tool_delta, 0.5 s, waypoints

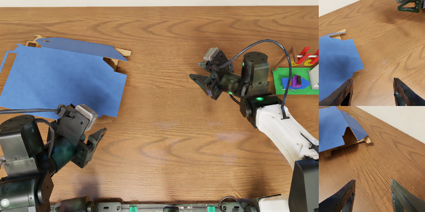R 113 718 352, -74 42 53, 59 2 81, 43. L -155 613 156, 44 62 65, 83 -1 -56, 50. Camera 883, 0 95 32, 100 0 0

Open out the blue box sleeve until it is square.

R521509713541501480501 L500500500500500500499
